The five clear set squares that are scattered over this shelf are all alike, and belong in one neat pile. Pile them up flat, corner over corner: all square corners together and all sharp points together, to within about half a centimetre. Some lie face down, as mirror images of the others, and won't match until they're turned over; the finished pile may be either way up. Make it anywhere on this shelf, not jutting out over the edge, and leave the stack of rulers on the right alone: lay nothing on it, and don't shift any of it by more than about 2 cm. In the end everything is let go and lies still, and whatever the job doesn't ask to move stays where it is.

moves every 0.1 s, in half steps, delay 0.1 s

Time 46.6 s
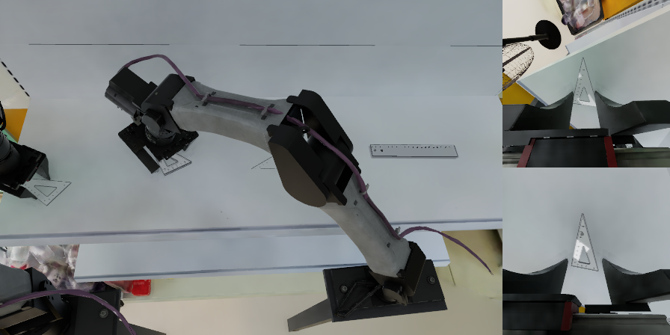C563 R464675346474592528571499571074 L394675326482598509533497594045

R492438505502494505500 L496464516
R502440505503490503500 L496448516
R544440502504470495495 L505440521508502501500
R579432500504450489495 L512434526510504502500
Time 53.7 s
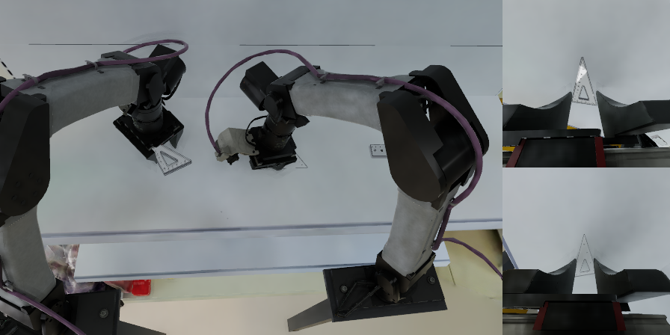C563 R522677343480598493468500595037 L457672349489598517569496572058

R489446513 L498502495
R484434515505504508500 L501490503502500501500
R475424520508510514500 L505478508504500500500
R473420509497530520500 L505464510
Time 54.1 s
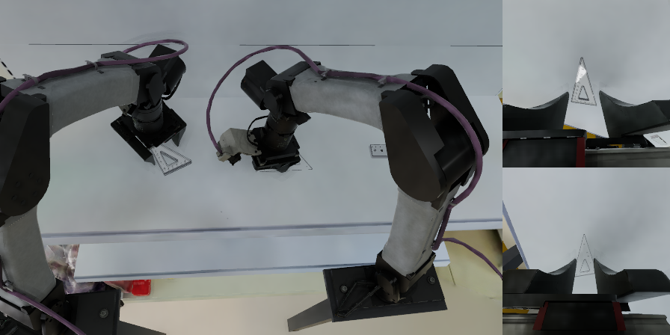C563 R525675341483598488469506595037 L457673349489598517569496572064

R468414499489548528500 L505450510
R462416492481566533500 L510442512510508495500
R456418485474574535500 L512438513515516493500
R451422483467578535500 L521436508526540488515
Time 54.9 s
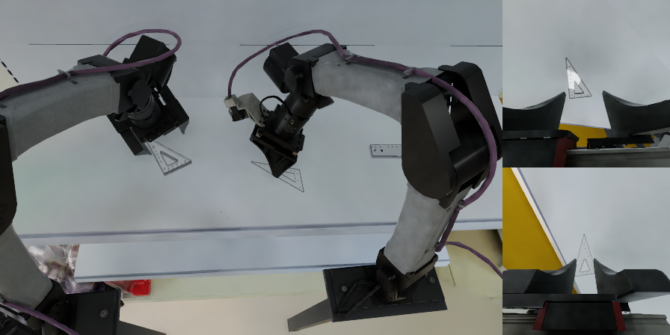C563 R521666335456587475528539588037 L460664352503592538584477549079

R447412488445572531500 L539466466550600509500
R447410493442570529500 L539464466556598515500
R448410497440566528500 L540462468559596518500
R451410500434564528500 L540458468564592522500
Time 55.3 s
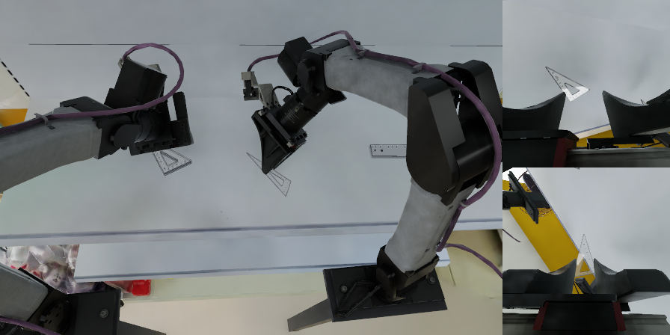C563 R517660333438573472551565556037 L467659350524578558596471498079

R455410504430560527500 L541456466568590524500
R460410508423556526500 L544452463573586528500
R461410513421552528500 L547448462577582529500
R465414519415544525500 L551444457580576531500
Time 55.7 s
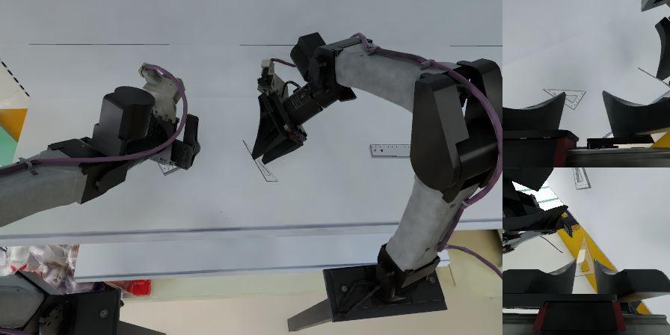C563 R512651335422556472555582512037 L474652346545556570587489452079

R468414522411540526500 L552442454585572530500
R467422526420530523500 L554436448589566530500
R466422528429522522500 L554434442590562528500
R467438519450510519500 L557430434593556527500
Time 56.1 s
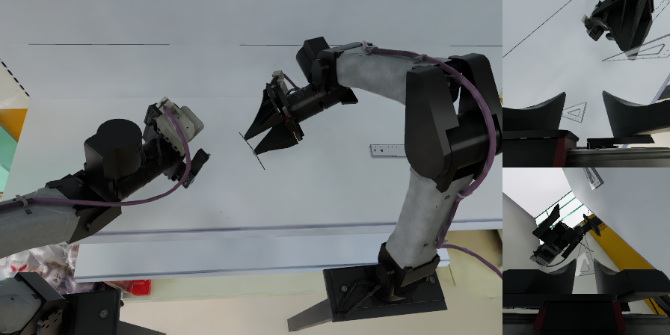C563 R509645337412537469546581465037 L482642339565529571566526429079

R468450518468504516500 L561428431596552524500
R473454513489500513500 L560434433586544520500
R480456512499498513500 L560448439576538519500
R482460508505498510500 L553476458553526518500
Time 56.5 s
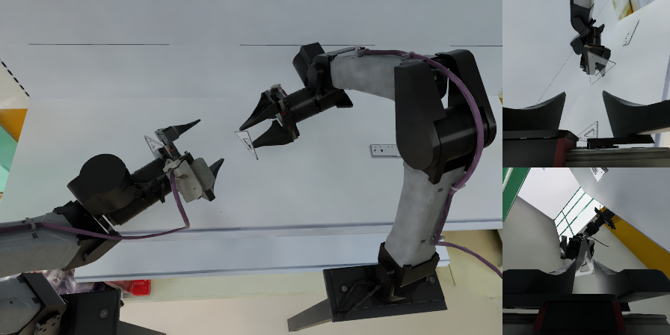C563 R507644339409527468541573446037 L491630328580500560547563438079

R484464509507496509500 L545490472535520515500
R485466507507496509500 L531494482522512510500
R485466505509496510500 L522486487516510504500
R489472502510496508500 L518484487511508500500
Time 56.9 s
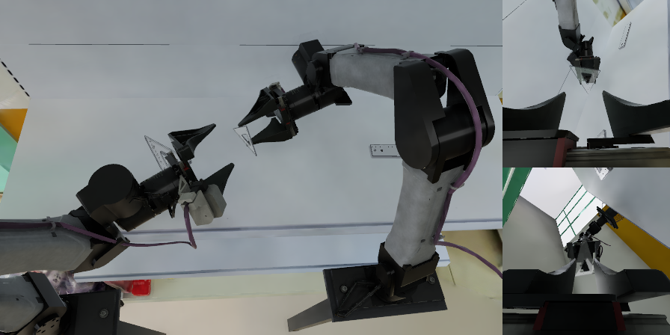C563 R506642340409526467540573445037 L496630325584497554537576446079

R494480500507498505500 L515484489507508498500
R496486500505500504500 L515484489504508500500
R498490499 L515484489504508500500
R501490498 L512484492505506498500
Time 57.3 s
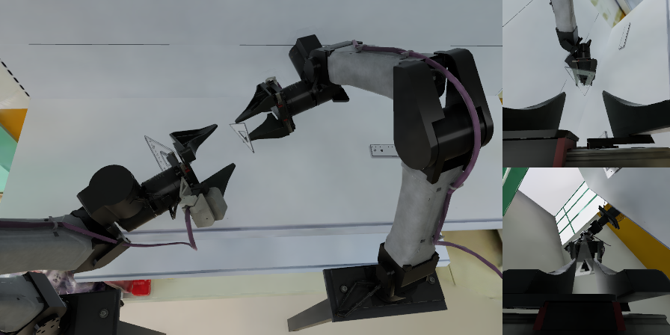C563 R504640341409524467539576448037 L497630324585496552536577447079

R501492496 L508482497505504498500
R501492496 L504484500
R501494496 L504484500
R501498496 L502490501
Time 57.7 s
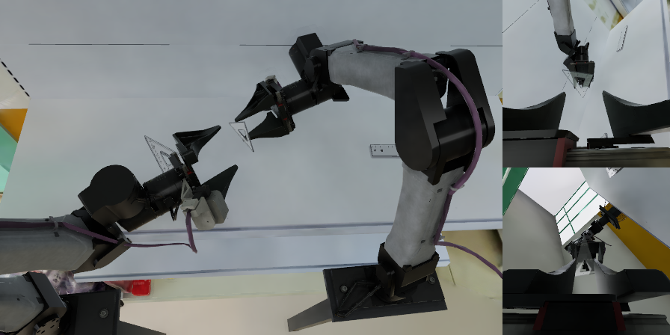C563 R504639341408524467538576448037 L498629323586496550534578447079

R501502498 L500492500
R501506498 L498494499
R501506498 L498494499
R501504498
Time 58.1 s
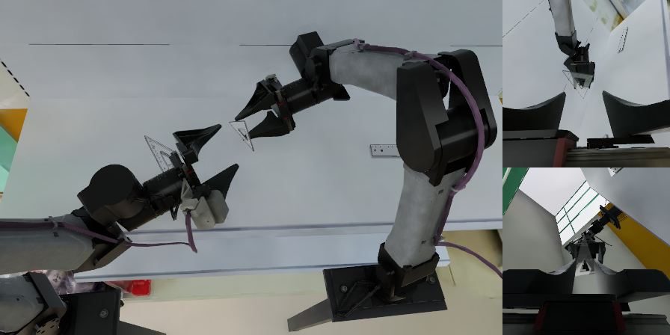C563 R504638340408524468538577448037 L498628323586495550535578448079

R501506498
R501504498
hold
hold
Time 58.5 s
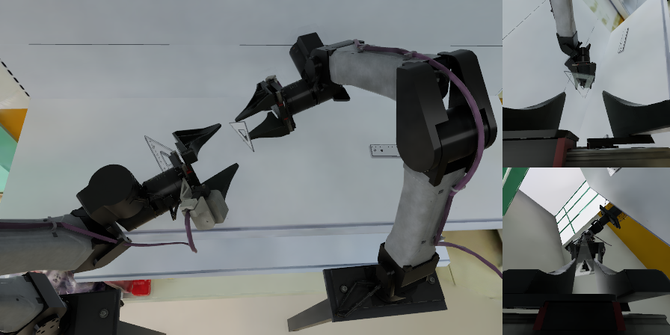C563 R504639340408524467538576448037 L498627323586494550535578448079

hold
L511498511498502499500
L520496521496504499500
L520500521
L521514517493504502500
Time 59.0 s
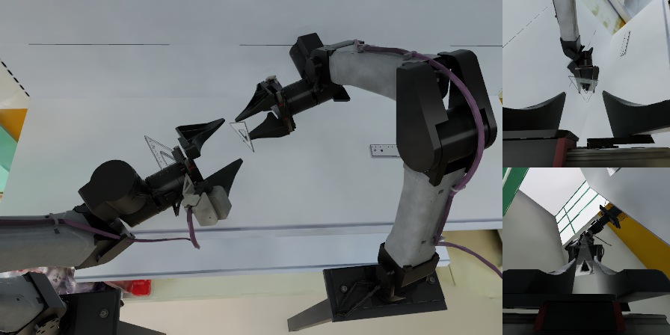C563 R504639340408524467538576448037 L500624324587492549536578449079

L517520517493504502500
L516518519493502502500
L513518518493502502500
L511514517494500500500
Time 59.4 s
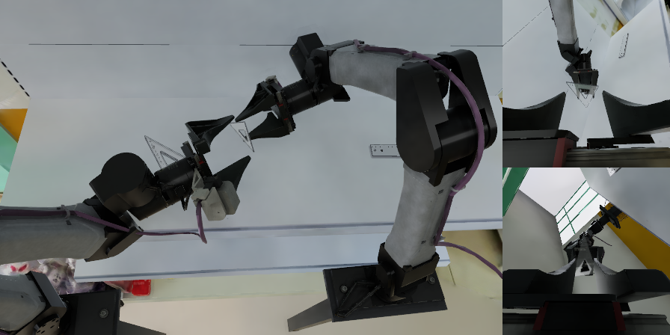C563 R504639340408524467538576448037 L504624326588493547534578448079

L513516518493500502500
L509516516493500502500
L508516514493498502500
L506520513493498502500
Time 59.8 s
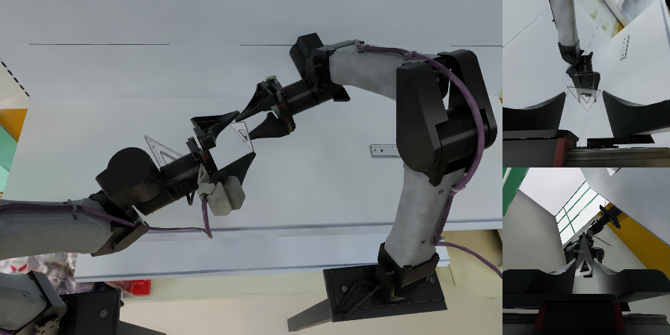C563 R504639340408524467538576448037 L506623327588492546535578448079

L504524512493498502495
L501522509493498502495
L499518508493498502500
L499516508494498500500
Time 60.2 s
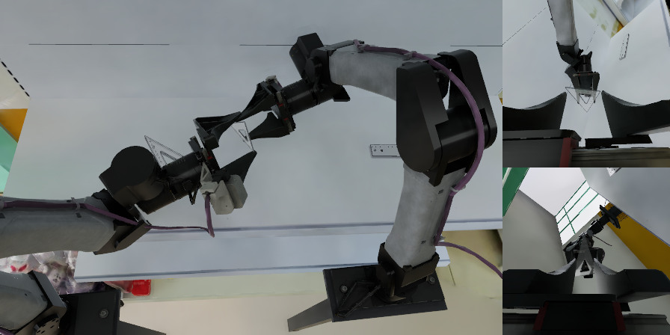C563 R504639340408524467538576448037 L506624328588493546534578447075

L499516508494498500500
L500514506
L498506506496500500495
L498502506498500499495
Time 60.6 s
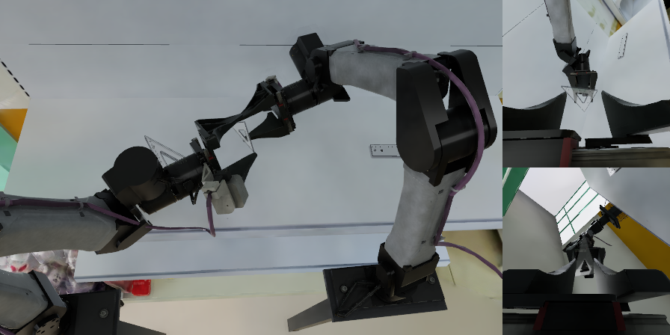C563 R504639340408524467538576448037 L507626328588494546534577445074

L499500504500498500491
L497502503500498500491
L497500503500500500491
L499500502500500500491
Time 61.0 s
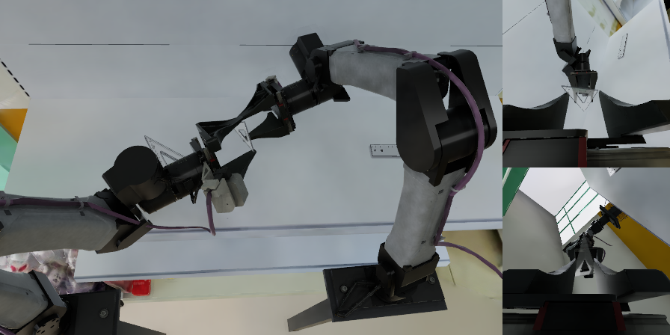C563 R504639340408524467538576448037 L506626328588494547534576445062

L499500502500500500491
L501502498500500500491
L501502498500500500491
L501502498500500500495
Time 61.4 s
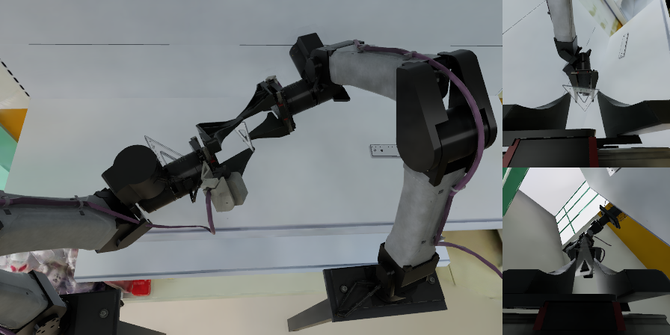C563 R504639340408524467538576448037 L506626329588494547534576445056

L501502498500500500495
L501502498500500500495
L501502498500500500506
hold
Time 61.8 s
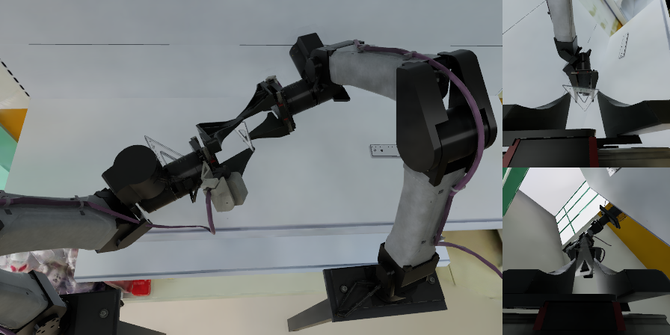C563 R504639340408524467538576448037 L506626329588494547534576445056

hold
R500500500500498500514
R500500500500498500513
R499500502502500501508
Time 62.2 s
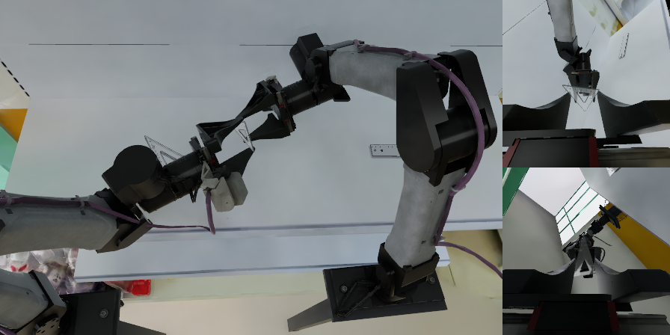C563 R504639340409524467539576447045 L506626329588494547535576445056

R498500506
hold
hold
hold
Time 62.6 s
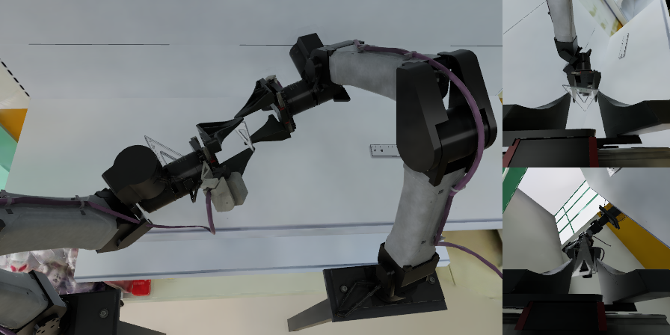C563 R504639340409524467538577449049 L506626329588494547535576445056

hold
R509498505
R520494510
R532500512508504497500 L490512505498498510500
R542510514515508493500 L479522509496494516500
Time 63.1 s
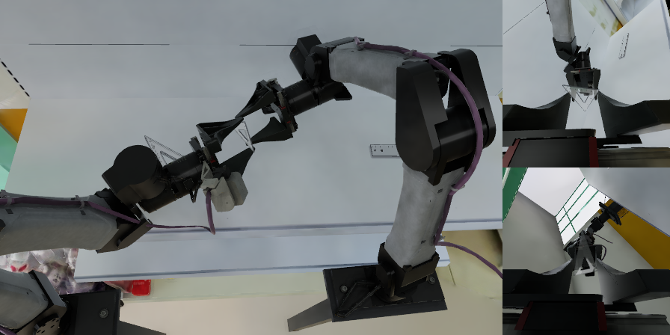C563 R505637339409524465540573445049 L506627329588495547534576445056

R562538511523514468500 L467540524494488538500
R577562500526514444500 L456546543494482554500
R595580493533514420522 L448544557497484570500
R604594497534514406522 L449528566502488574500
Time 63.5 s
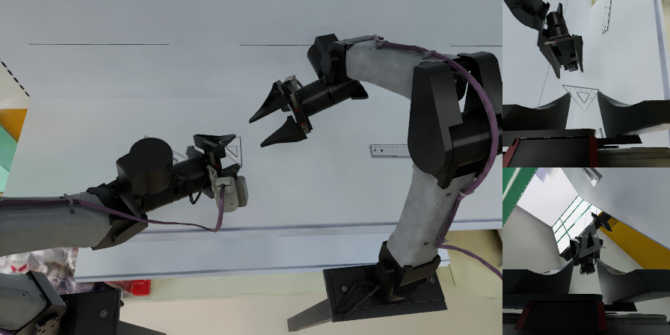C563 R513642340413541473548571449054 L502643331583529548513574434056

R619600503531514396513 L445518560500498577500
R632598508528516393500 L445518554500506579500
R647586513529518391500 L440524544493516581500
R658572518530520389500 L436532533486522582500
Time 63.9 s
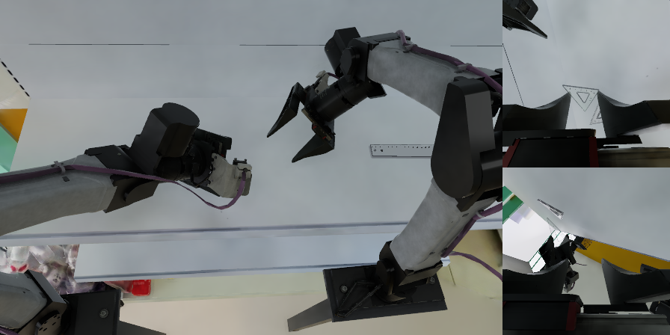C563 R528653340440579487575550457071 L494654337558570542480562424056

R652548522528520399500 L434522526481530578500
R645532524526520409500 L438514523478534575500
R617520519520516431500 L435508518472540568500
R594512512514514446500 L433510513465542564500
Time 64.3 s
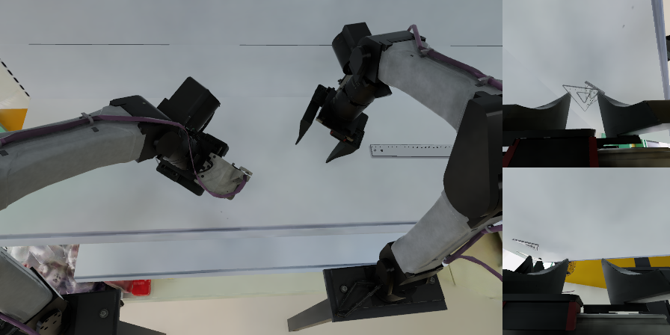C563 R545659343479598503588520457071 L482662336521596517447526419056

R567508504507510464500 L449518521475534544500
R547504501505508476500 L466530528486526525500
R533502498503506486500 L478524524496516511500
R527500496502506490500 L484514515498510506500
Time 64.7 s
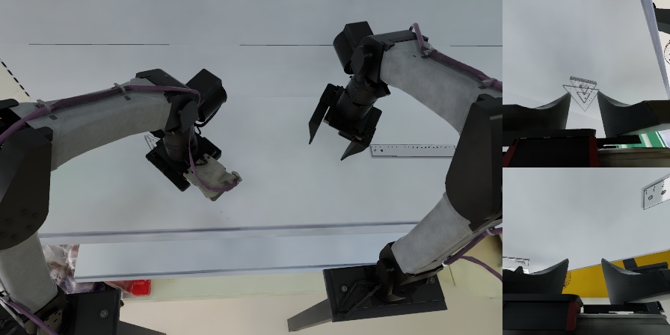C563 R552660345494600507589508455071 L475668337498600500433499426056

R526500495502504490500 L491502512499508502500
R524500494501504492500 L493502508499506502500
R521500495500504494500 L493502506
R514502497 L493502506
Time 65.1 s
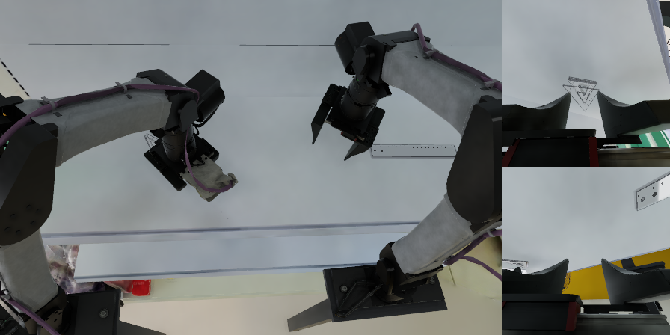C563 R554660345497600508589506454071 L474669338497600499430498428056

R507502498 L493502506
L493502506
L494500504
L497498503
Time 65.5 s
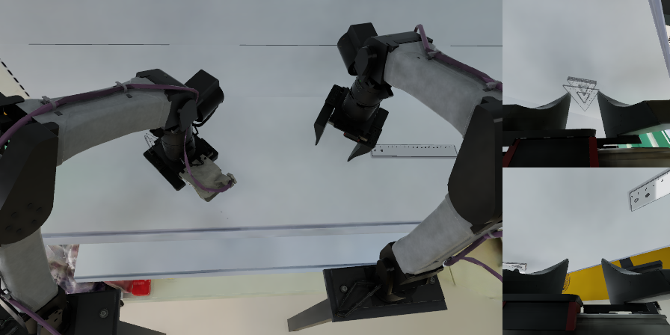C563 R555660344499600508588505453071 L474669338497600499430497429056

L500498504
L501498503
L501498503
hold
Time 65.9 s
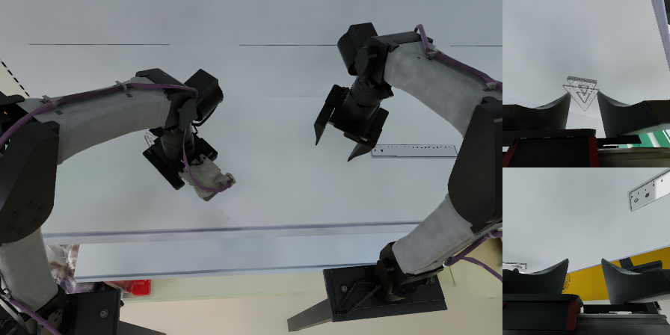C563 R555660344499600508588505453071 L473669338496600499429497429056

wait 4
L494506504
L491510507
L490512505
L492516505
L492518503
L490518503499502502500
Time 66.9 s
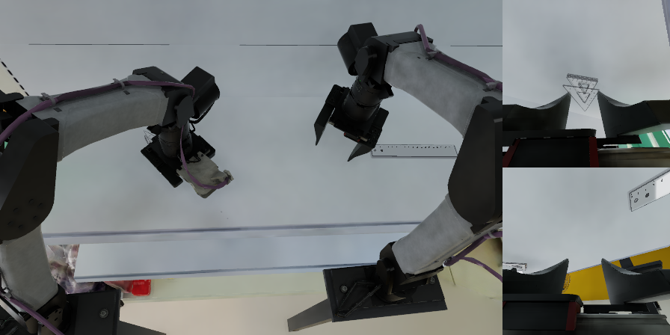C563 R555660344499600508588505453071 L472670340497600500430497429056

L490520498
L491522496
L490522494
L489522489494502504500
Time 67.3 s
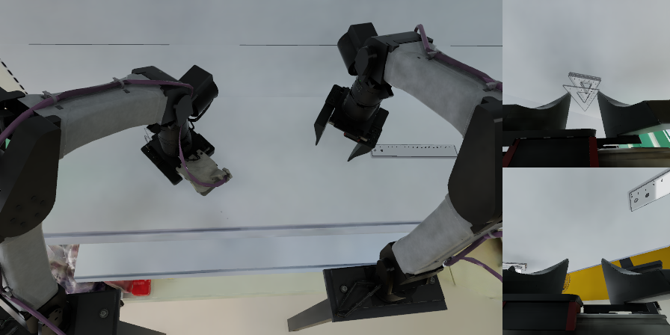C563 R555660344499600508588505453071 L472671342497600501430499429056

L490520488494502504500
L492518488497502503500
L492514488
L492514488
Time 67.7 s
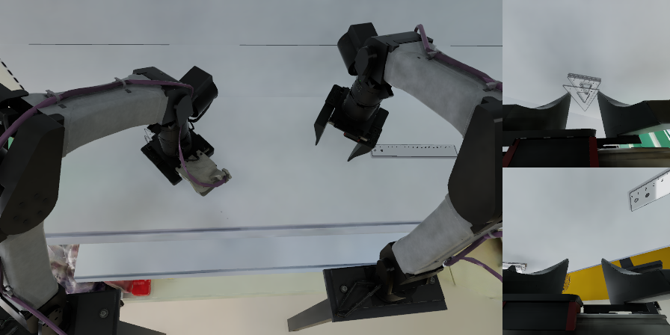C563 R555660344499600508588505453071 L471672342497600500429498429056

L492510488
L496506494
hold
hold
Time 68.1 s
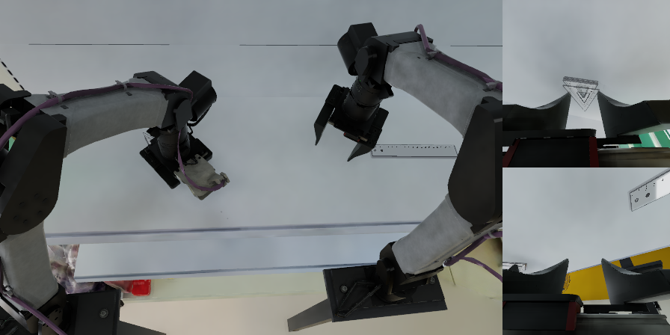C563 R555660344499600508588505453071 L470674341496600499429496430056

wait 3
L502494501500498500500
L504492501
L504492501
L505492504
L505492504
L505492504
L505492504
L505492504
L505492504
L505492504
L505494504
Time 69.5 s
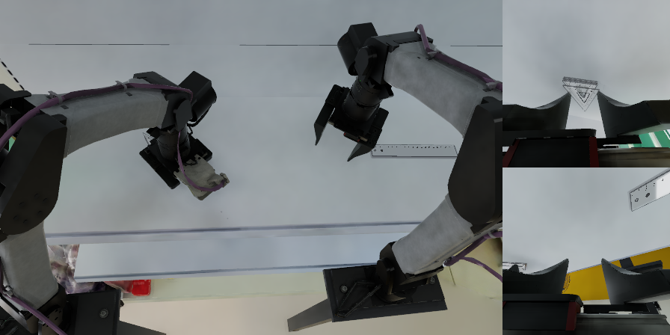C563 R555660344499600508588505453071 L470674341495600499429496430056

L503496503
hold
hold
hold
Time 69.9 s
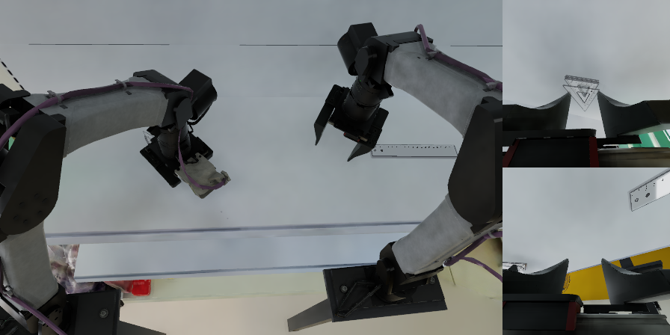C563 R555660344499600508588505453071 L471673341496600500430497429056

hold
L503500499500498500500
L501498498
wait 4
L500500500500500500521
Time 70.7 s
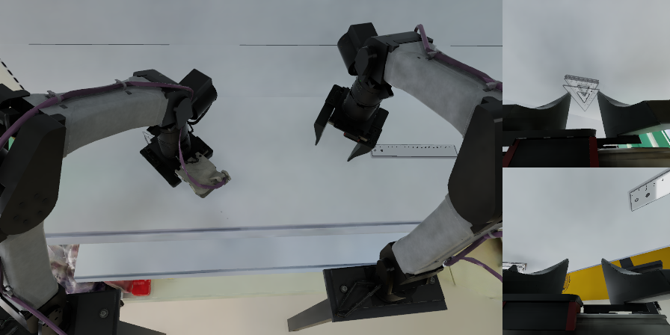C563 R555660344499600508588505453071 L471673341496600500430497428056

L500500500500500500521
L500500500500500500513
hold
hold
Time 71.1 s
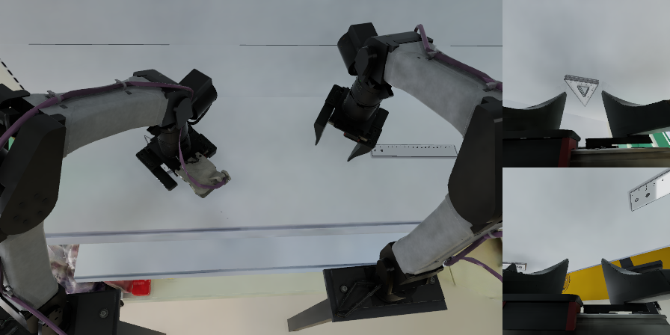C563 R555660344499600508588505453071 L471673341496600500430497428075

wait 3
L504488506503500499500
L508478512
L508466512
L505460508
L502462501
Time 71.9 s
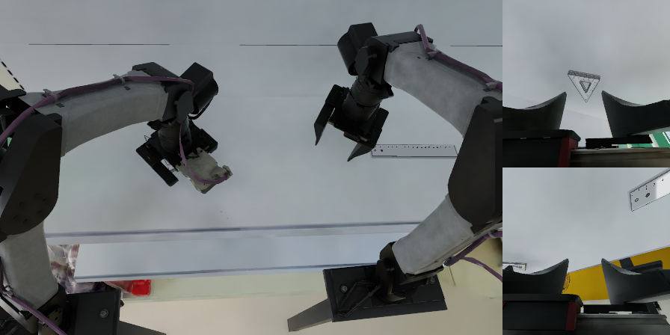C563 R555660344499600508588505453071 L471669342496600500431497428075

L502460501
L502446494
L502430488504502495500
L504432489506504496500
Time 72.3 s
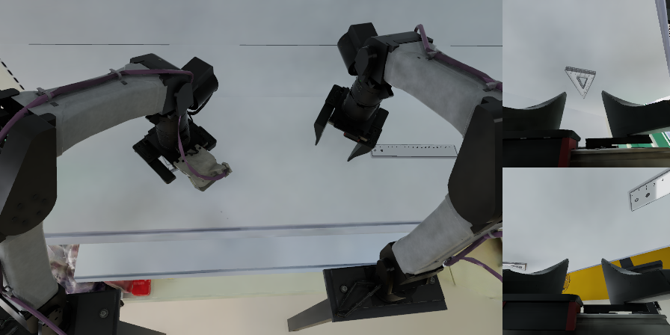C563 R555660344499600508588505453071 L470665341494600497431493428075

L510446491507504494500
L508468495506504496500
L508480497
L507484498
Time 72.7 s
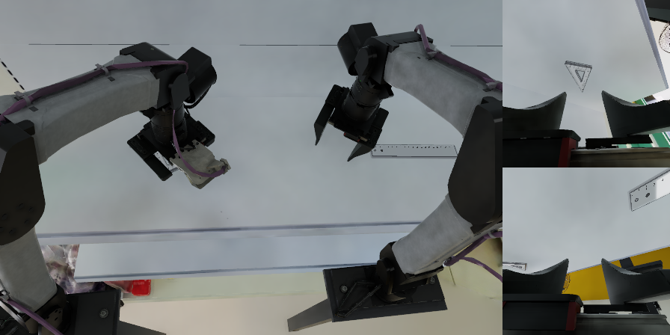C563 R555660344499600508588505453071 L470659339494600498430494429075

L506484500
L506484500
L506484500
L504486500
L503490499
L502496501
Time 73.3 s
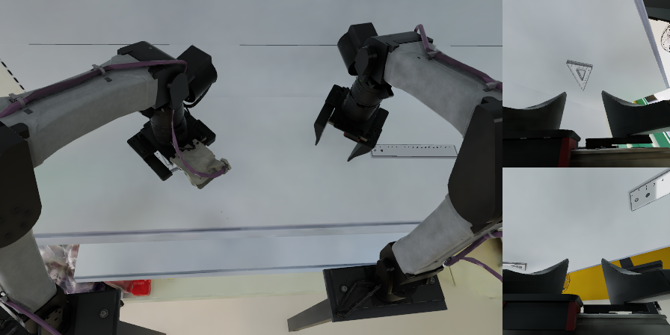C563 R555660344499600508588505453071 L471657339495600499430496429075

hold
hold
hold
hold
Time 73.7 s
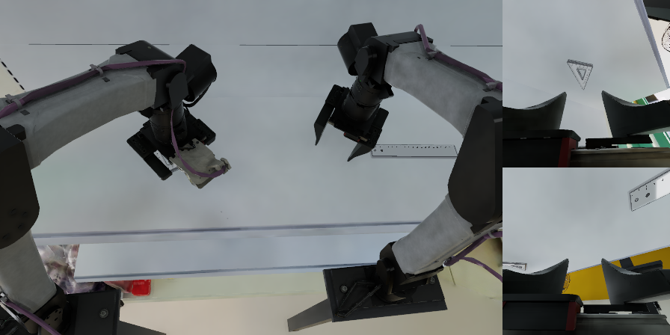C563 R555660344499600508588505453071 L471656339496600500430497429075

hold
hold
hold
hold
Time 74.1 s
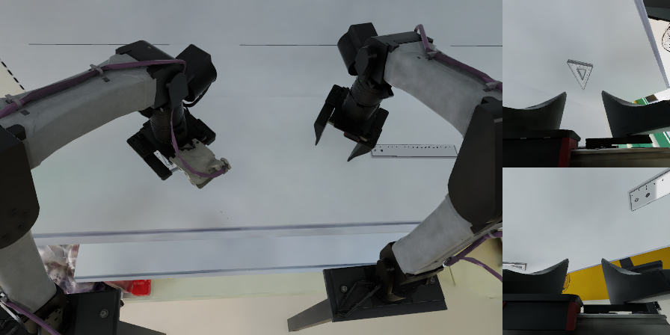C563 R555660344499600508588505453071 L471656339496600500430497429075

hold
hold
hold
hold
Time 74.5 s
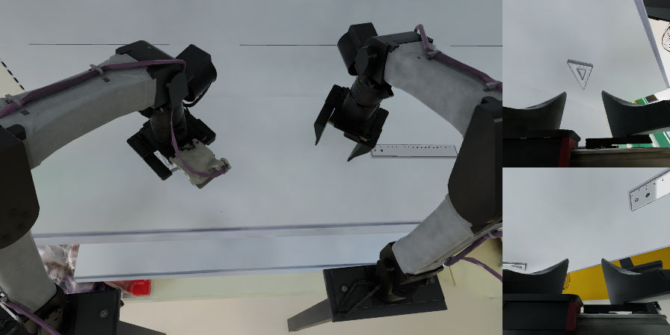C563 R555660344499600508588505453071 L471656339496600500430497429075

done
